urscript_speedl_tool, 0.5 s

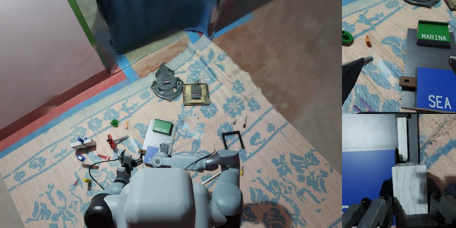R -43 1481 253, 6 96 26, 97 0 -23, 25. L -229 1318 252, 13 57 81, 99 -3 -13, 101. Camera 1555, 0 94 35, 100 0 0

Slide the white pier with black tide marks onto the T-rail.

speedl(in_tool([0.013, -0.001, 0.003, 0.00, 0.00, 0.00]), a=5) # right
rq_move(202) # right
speedl(in_tool([0.000, 0.000, 0.000, 0.00, 0.00, 0.00]), a=5) # left
rq_move(0) # left
